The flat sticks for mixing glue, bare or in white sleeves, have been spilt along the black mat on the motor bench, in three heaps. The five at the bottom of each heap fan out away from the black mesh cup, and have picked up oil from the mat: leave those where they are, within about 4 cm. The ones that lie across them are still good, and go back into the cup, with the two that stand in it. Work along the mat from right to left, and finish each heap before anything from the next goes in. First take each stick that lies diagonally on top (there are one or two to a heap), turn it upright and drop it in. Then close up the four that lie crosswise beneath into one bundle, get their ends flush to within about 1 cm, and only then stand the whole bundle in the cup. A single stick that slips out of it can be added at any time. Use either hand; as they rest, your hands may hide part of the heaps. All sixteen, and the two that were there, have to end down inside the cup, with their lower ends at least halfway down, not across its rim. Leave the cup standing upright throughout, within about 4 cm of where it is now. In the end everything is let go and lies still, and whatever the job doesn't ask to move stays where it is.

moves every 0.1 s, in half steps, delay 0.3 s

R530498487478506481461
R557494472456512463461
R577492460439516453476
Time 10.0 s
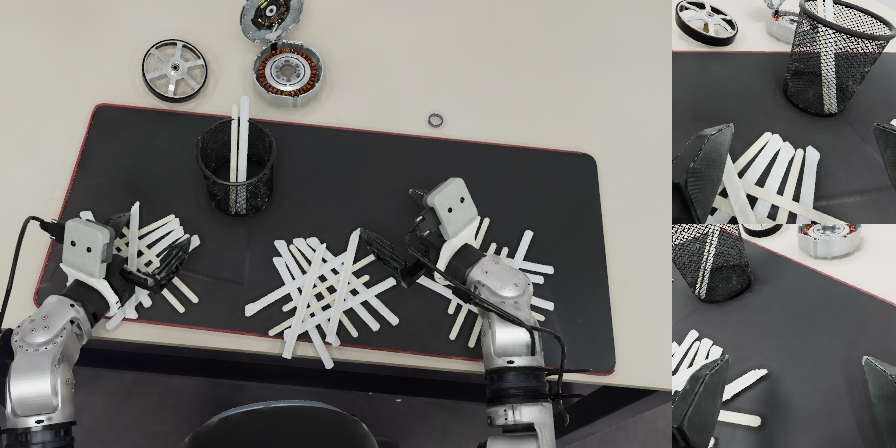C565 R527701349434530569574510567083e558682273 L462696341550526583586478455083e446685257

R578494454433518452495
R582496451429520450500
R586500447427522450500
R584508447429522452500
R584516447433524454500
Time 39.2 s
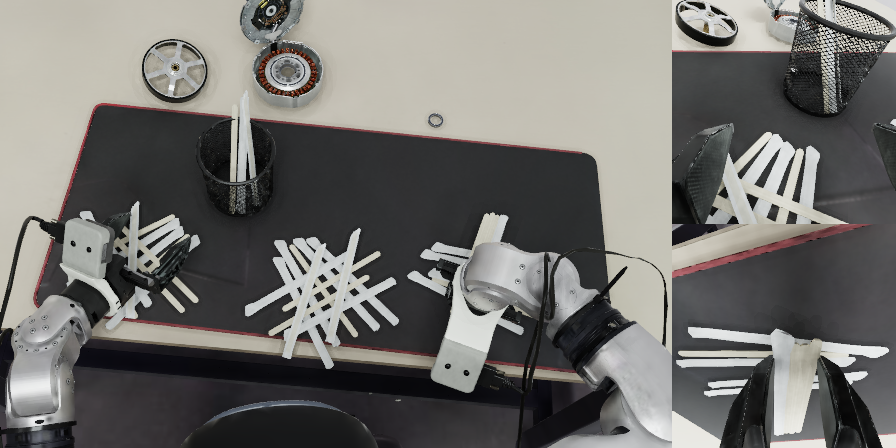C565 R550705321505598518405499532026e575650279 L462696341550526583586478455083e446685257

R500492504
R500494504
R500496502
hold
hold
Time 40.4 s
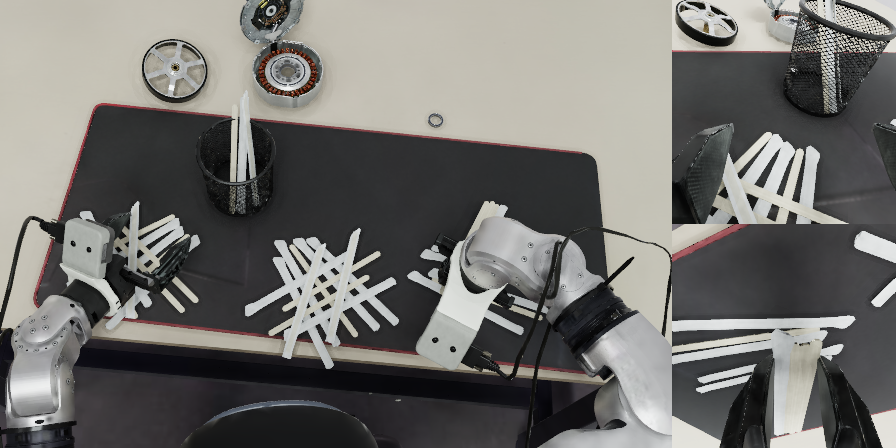C565 R544697327490598516416483551026e573649282 L462696341550526583586478455083e446685257

R436430553485568559500
R437428555485568559500e479486524
R437428555485568559500e479484524
R438432553486566557500
R438438551484566557500
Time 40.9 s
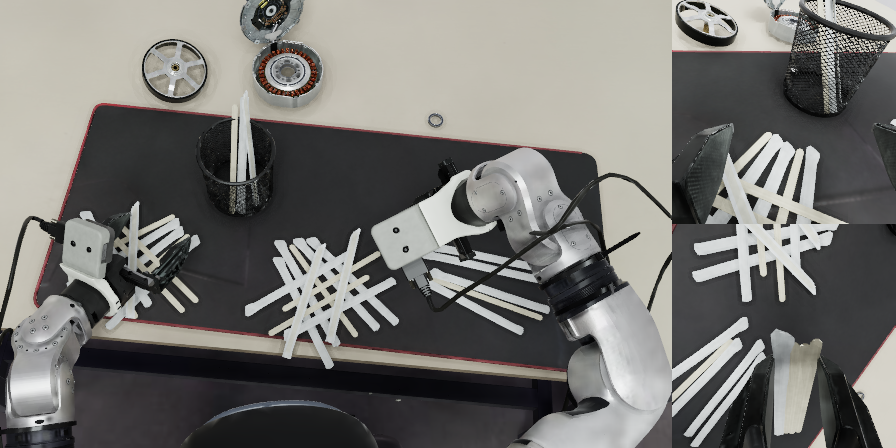C565 R530681339458588521465463586026e568649288 L462696341550526583586478455083e446685257

R439430556486568557500
R441428556486568557500
R443428556486568557500
R445428556486568557500
R445428556486568555500
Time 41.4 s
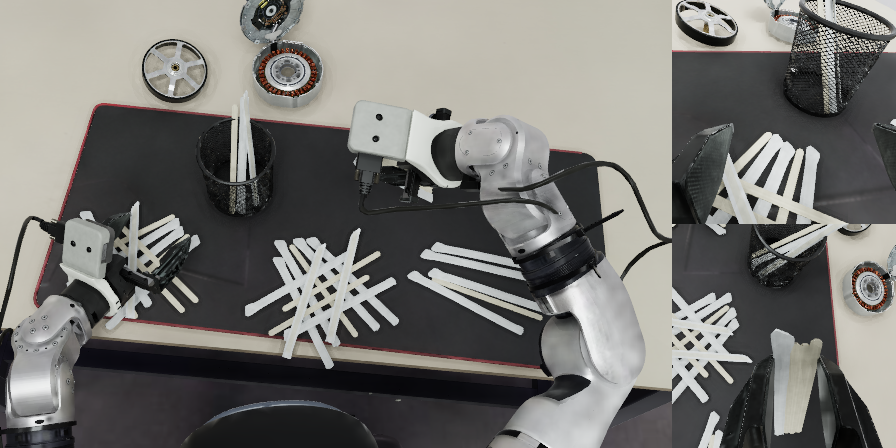C565 R516666351438568540527471592026e561648294 L462696341550526583586478455083e446685257

R448430555486566553500
R452434553486564551500
R447452542490550539500
R442470534493536527500
R435494523499522512500
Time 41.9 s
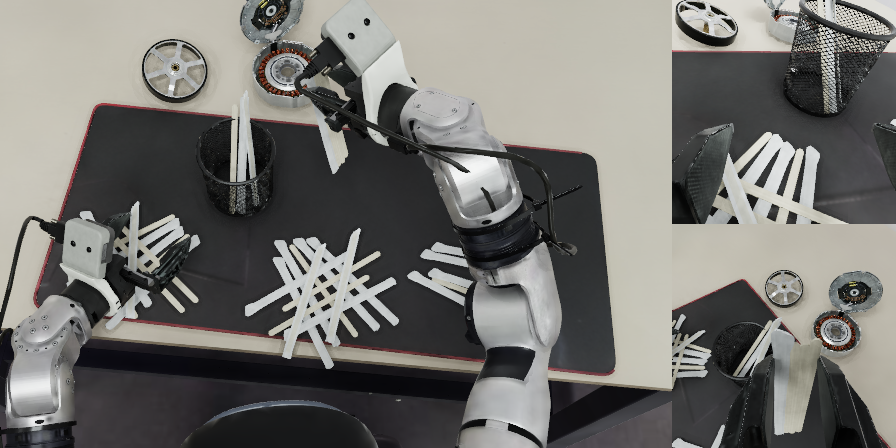C565 R501651364440546565574502567026e545649301 L462696341550526583586478455083e446685257

R428506516502512502500
R443524510504506496500
R455538503507502495500
R474558495509500495500
R483566488509500495500
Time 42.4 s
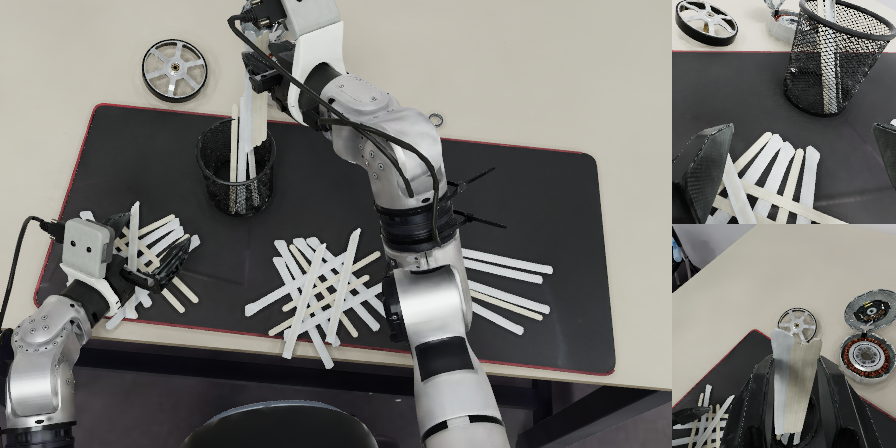C565 R486651368444543571582517554026e530652302 L462696341550526583586478455083e446685257

R488560485511498495500
R488552485511498495500
R487544487511496495500
R483536486510496497500
R483514490510496497500
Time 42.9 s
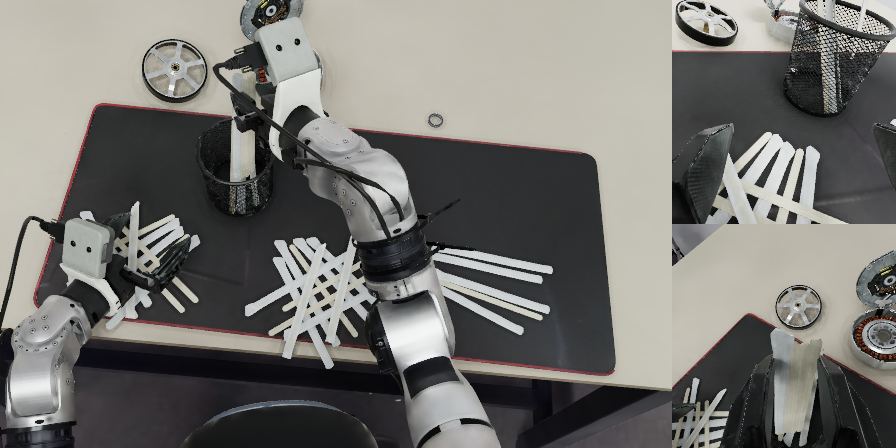C565 R485669366447545572584517552026e529662299 L462696341550526583586478455083e446685257

R483496494510496497500
R484486496508496497500
R485488494506496497500
R485490494506496497517
R485490494506496497516
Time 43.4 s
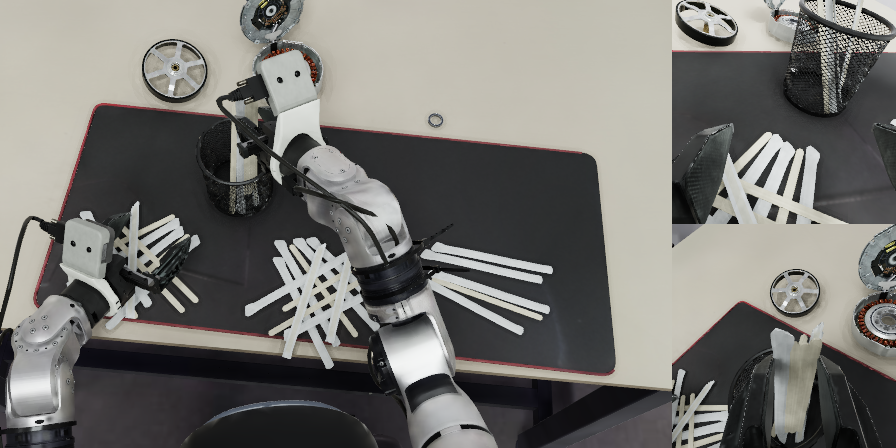C565 R485675365447543573584516552026e530668296 L462696341550526583586478455083e446685257

R488490497506496497510
R492492497
R496494500
hold
hold
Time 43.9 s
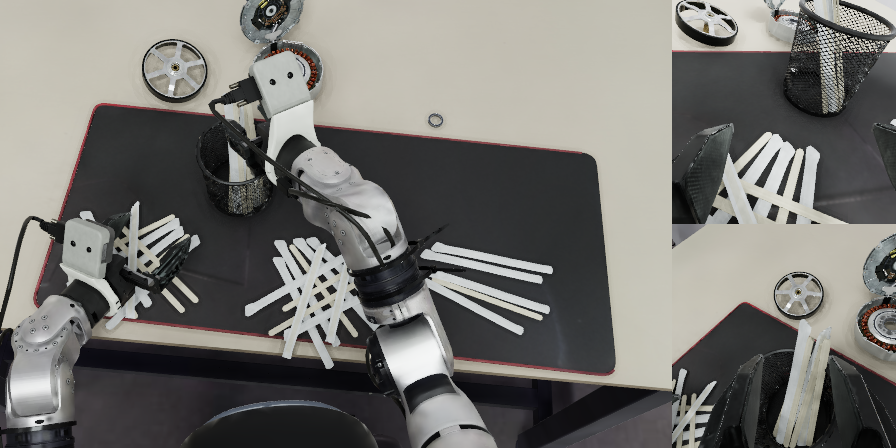C565 R484674365446542573583513554041e529668296 L462696341550526583586478455083e446685257

hold
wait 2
R521492472500498498500
R542484444
R550488431504480486500
R542498434507462475500
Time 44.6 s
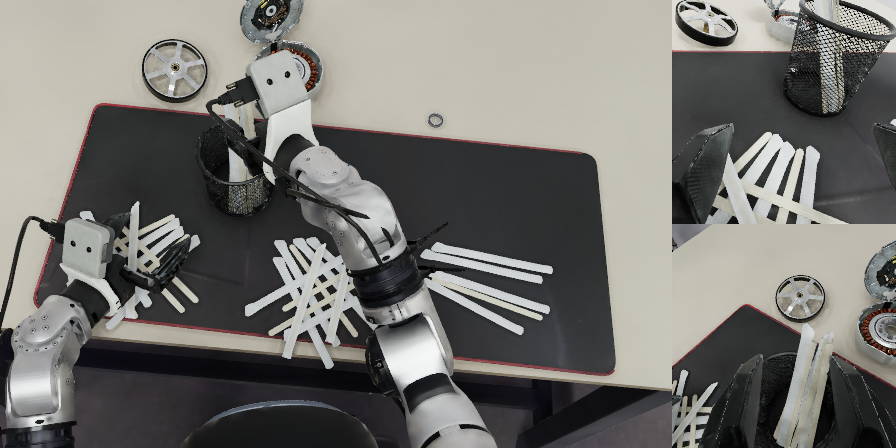C565 R484674364446542573583512554041e532668296 L462696341550526583586478455083e446685257

R533522441509440455500
R519542442508424447500
R518550448511416441500
R518552450511416441500
R525554456513418439500
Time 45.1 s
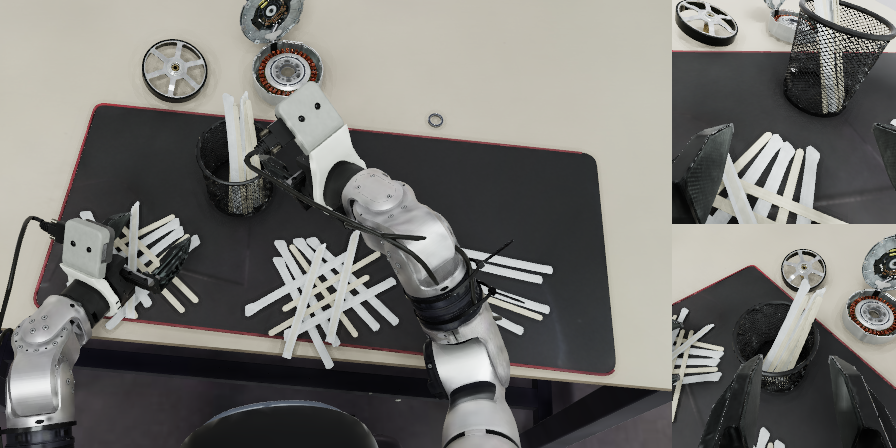C565 R496674352439552560564488576041e546667295 L462696341550526583586478455083e446685257

R531554459513420439500
R536552462515420439500
R542548464517422437500
R544546467517422437500
R546544469517422437500
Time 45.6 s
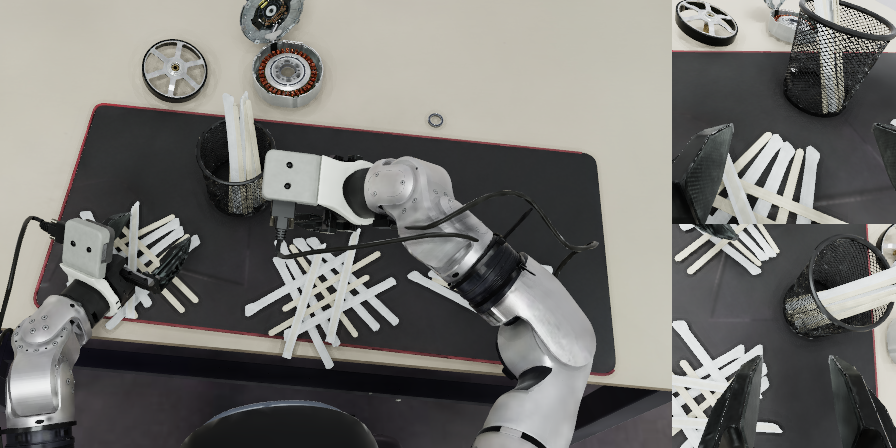C565 R499684341440577523493466594041e556654297 L462696341550526583586478455083e446685257

R546544471517424439500
R542542468517422439500
R540542470517424441500
R539540472516426443500
R530548479513442457500
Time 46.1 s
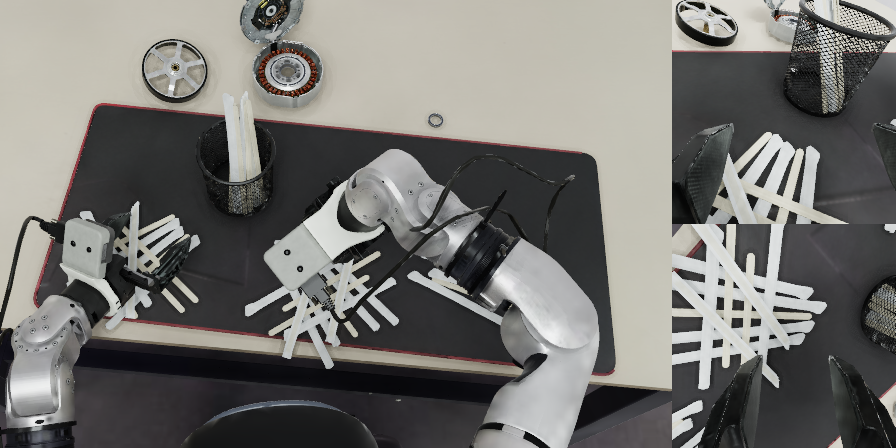C565 R508694332474596506426476562041e555649299 L462696341550526583586478455083e446685257

R522552486510458469500
R510536497506480485500e492500503
R504516502503494494500e496494502
R502502504
R500500504500506504500
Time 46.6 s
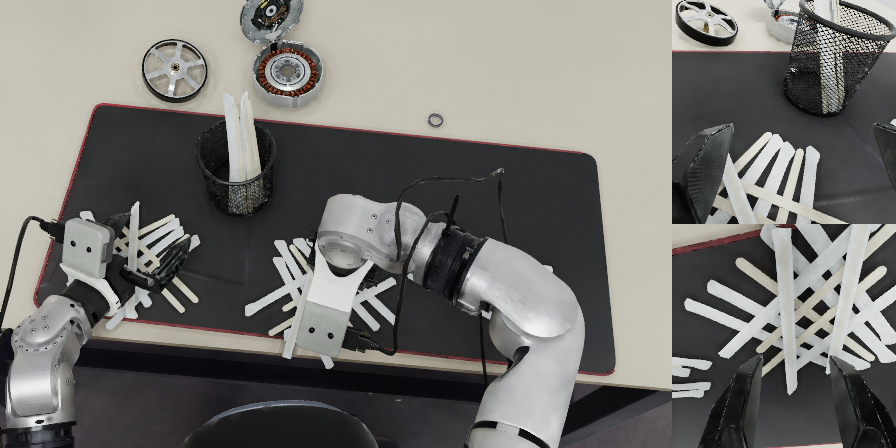C565 R514704326503599510403500522041e552649300 L462696341550526583586478455083e446685257

R497498506500506504500
R497496506500506504500
R498496504500504504500
hold
hold
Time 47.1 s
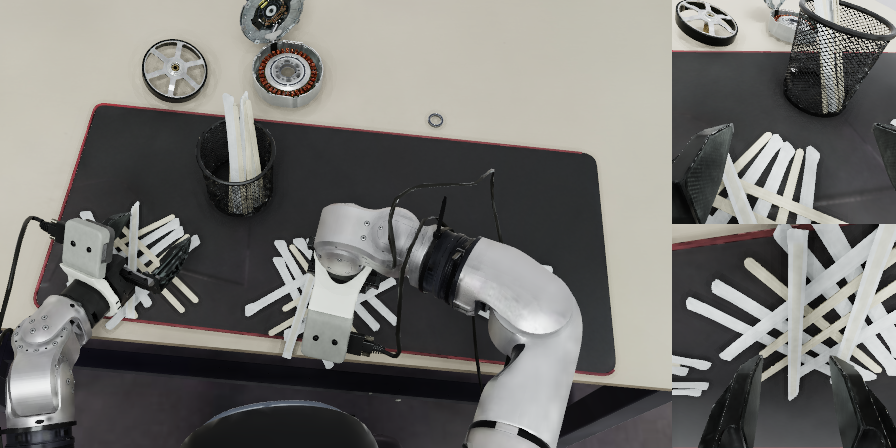C565 R514704327504599511402501522041e551648300 L462696341550526583586478455083e446685257

hold
hold
hold
R504506504500500500481
R503510506500498500481
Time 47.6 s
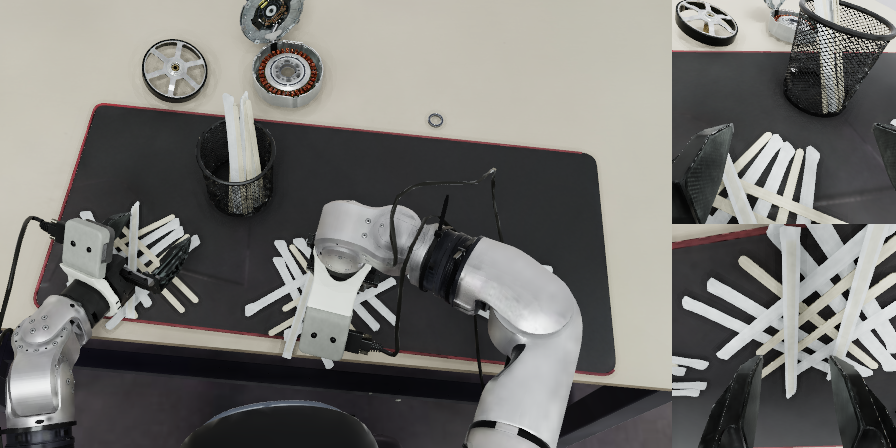C565 R514704327503599511403500522041e551648300 L462696341550526583586478455083e446685257

R505514509500496500489
R505516509
R503516506
R504516504
R502518502
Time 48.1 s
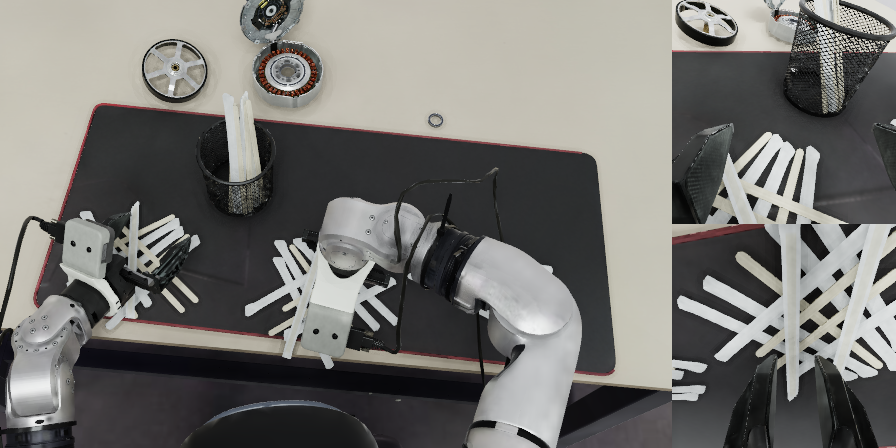C565 R514706328501600510403499523023e551649300 L462696341550526583586478455083e446685257

R500518500
R500516500
R502514502
R502512502
R500512500
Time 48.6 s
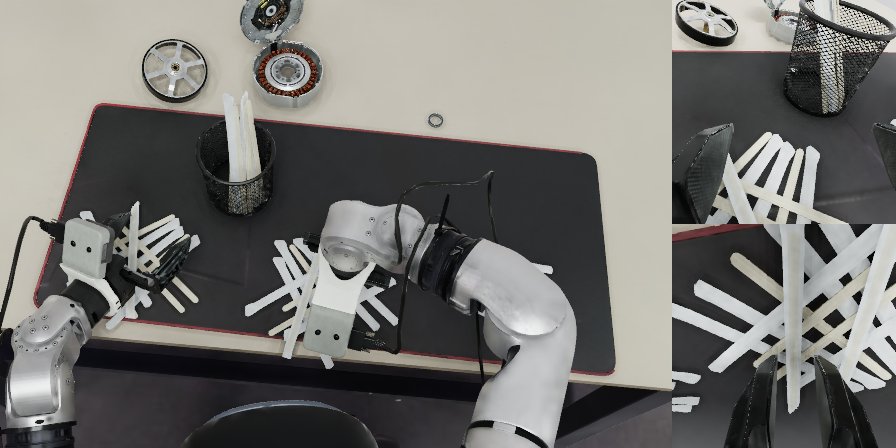C565 R514709328501600509403499523023e550650300 L462696341550526583586478455083e446685257

R500510500
R500512500
R500514500
R500500500500500500500
hold
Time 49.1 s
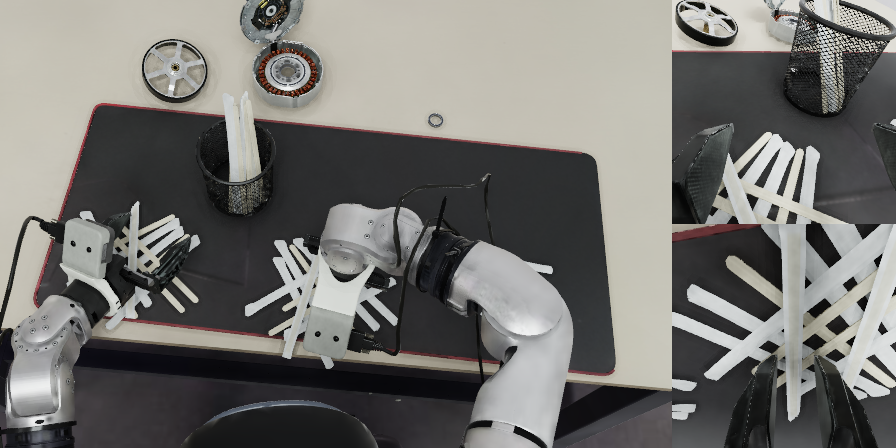C565 R514710329501600510403499523022e550651300 L462696341550526583586478455083e446685257

hold
hold
R502506500500498498484
R502508500500498498484
R502508500500498498493
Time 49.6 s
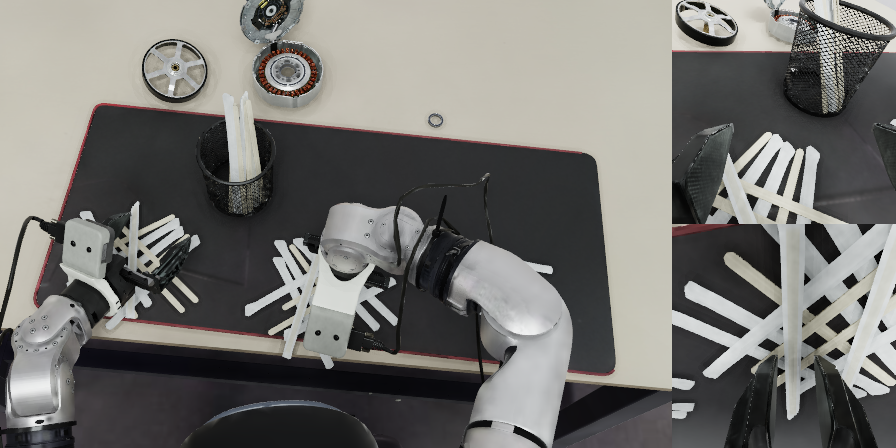C565 R514710329501599510403498523022e550651300 L462696341550526583586478455083e446685257

R500508498
R502476496
R502446496
R498450496
R491474495
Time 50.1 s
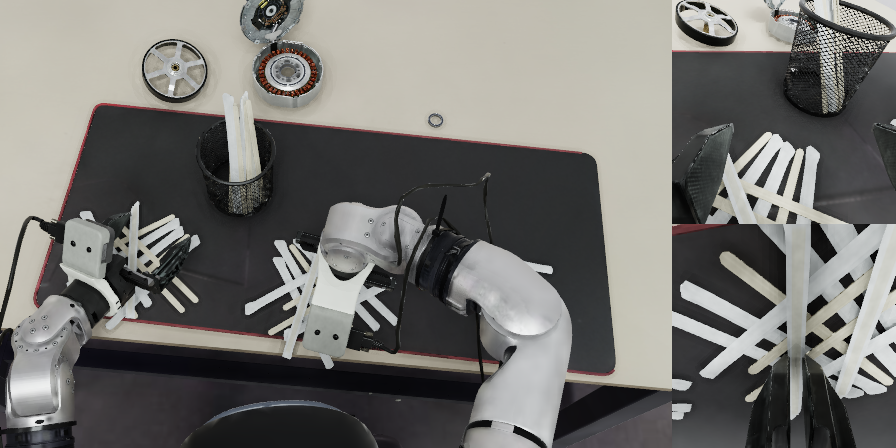C565 R515710330501599511403498523007e550651300 L462696341550526583586478455083e446685257

R494494495
R496494500
R496496500
R496496502
R498496500
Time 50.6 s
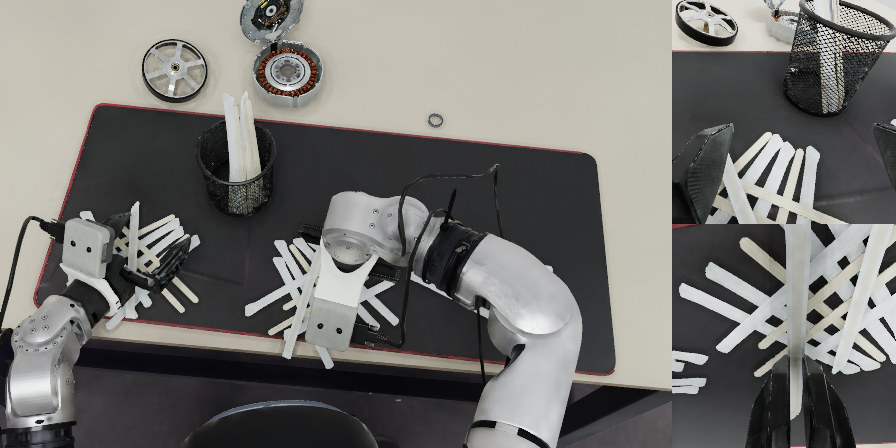C565 R515704329501599510403499522007e551648300 L462696341550526583586478455083e446685257

hold
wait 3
R493482511494524519500
R485464523490546539500
R480452532486562553500
R476450532484566557500
